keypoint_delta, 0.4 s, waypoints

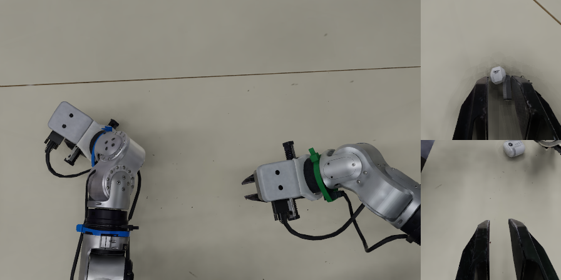R 60 804 160, -74 67 -5, -21 -16 96, 14. L -244 925 284, -64 67 39, 53 1 85, 18. Camera 940, 0 96 28, 100 0 0

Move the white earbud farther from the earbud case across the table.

R500500500500499505501501496 L499475469539502526542503561
